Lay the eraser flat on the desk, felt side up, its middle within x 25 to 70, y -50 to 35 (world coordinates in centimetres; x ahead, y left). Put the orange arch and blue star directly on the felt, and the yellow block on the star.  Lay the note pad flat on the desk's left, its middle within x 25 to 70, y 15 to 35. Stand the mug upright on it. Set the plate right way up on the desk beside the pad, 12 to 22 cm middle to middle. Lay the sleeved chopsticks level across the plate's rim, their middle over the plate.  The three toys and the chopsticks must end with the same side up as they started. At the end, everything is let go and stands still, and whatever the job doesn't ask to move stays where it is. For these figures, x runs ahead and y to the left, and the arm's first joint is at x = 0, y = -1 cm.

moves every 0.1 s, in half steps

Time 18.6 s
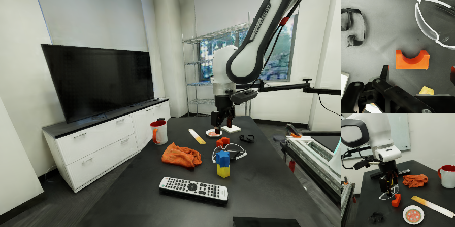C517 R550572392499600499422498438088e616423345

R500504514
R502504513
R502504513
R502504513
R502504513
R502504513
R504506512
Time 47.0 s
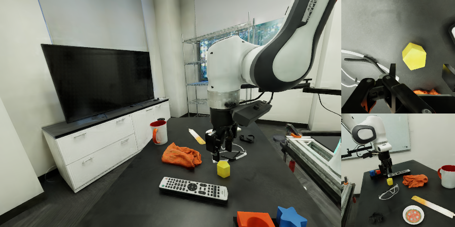C517 R533573349499600502422500438069e611423337

R501580502
R502580506
R500566507
R497550507
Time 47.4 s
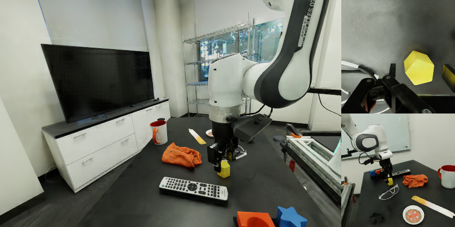C517 R534583349500600501422500438069e603426343

R493532505
R493520505
R495512503499500498460
R498508504499500498460
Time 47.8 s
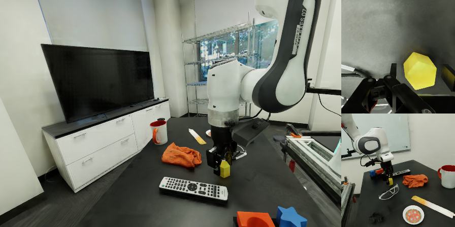C517 R533586349500600500421500438063e599428345

R500506503500500500460
R501506504500500500460
R502506503500500500460
R502506503499502498461
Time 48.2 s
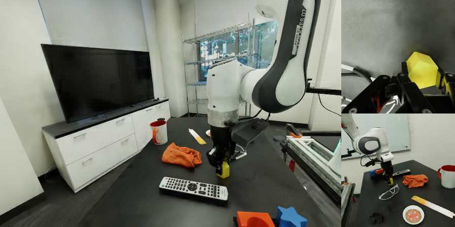C517 R533586349500600500422500438039e599428345

R502506503499502498461
R502506503499502498461
R502506503
R502506503
R502506503
R502506503
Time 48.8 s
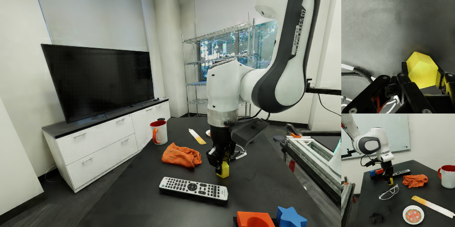C517 R533586350500600500421500438039e599428345

R503484500
R504460499
R507426485499494498490
R511394475502490499490
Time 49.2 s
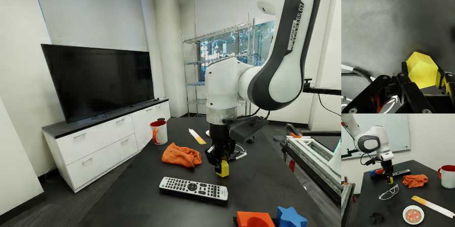C517 R532583348500600498420499440039e602426343

R522380452504484499490
R533380437506478501490
R547400425506476501490
R553420420506476501490
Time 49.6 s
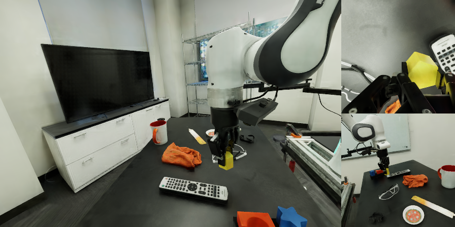C517 R533568338500600498425499433039e616422332

R552442436506478501490
R551454437504478499490
R548460436503478500490
R543466443503480500490
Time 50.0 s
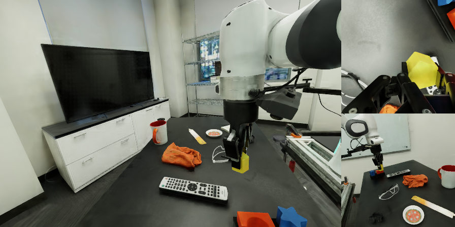C517 R537562326500600499432499427039e627421326

R542466435503480500490
R544466431503478500490
R540470439503480500490
R539472435504478502490
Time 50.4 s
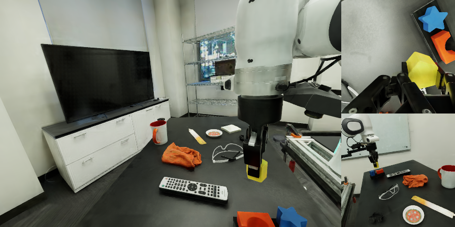C517 R541559314501600499439499421039e634421324

R539476435504478502490
R540480439503480500490
R538490446503482500490
R533496460503486500490
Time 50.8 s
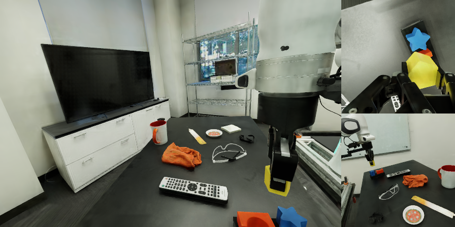C517 R544557303500600499447499415039e638422323

R528502467503488500490
R525504477503490500490
R520502486503494500490
R515508494
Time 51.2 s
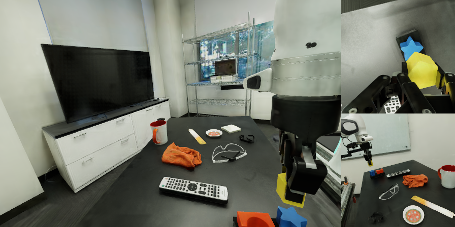C517 R546557299501600499451500413039e639422322

R513514501
R511518502
R508522501
R507524500
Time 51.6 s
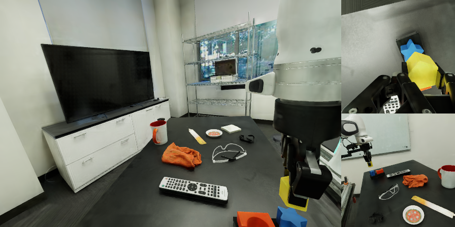C517 R547559298501600500452500412039e638422322

R506524501
R505518504
R505512507
R503506508
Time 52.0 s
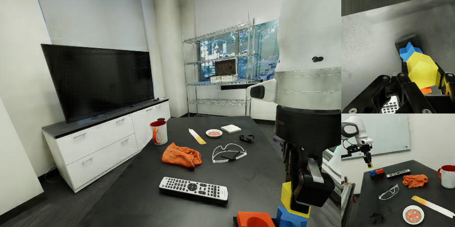C517 R548561298502600499452500412039e636422322

R501504509
R501502509
R501502509
R501502509
R501502509
R501502509
R503502508
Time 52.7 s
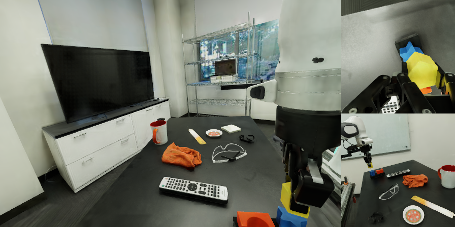C517 R548562298501600500452500412039e636422322

R503502508
R502500506
R501498504
R501496504
R501496504
R501496504
R502496503
R502496503
R501496502
R501496502
R501496502
R501496502
R501506504498498501490
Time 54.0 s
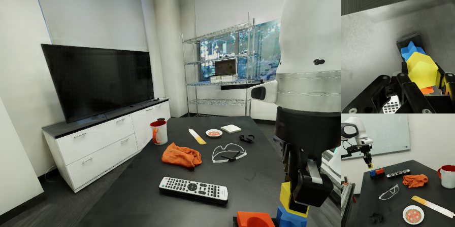C517 R548562298500600500452500412039e636422322

R502516506
R503518505
R502522503496498498490
R502524499496496498490
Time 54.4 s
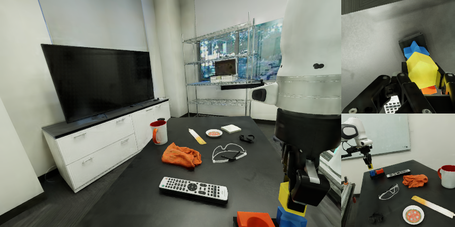C517 R548563300499600500451500413039e636422322

R499528498496496498490
R499526496495496496490
R499528496495496496490
R498528494496496498490
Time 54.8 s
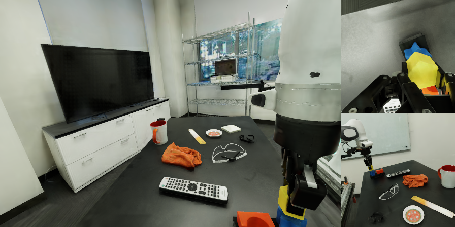C517 R548566300499600499451499413039e633422322

R498524494496494498490
R499520496498494497490
R498516497498494497490
R498512497
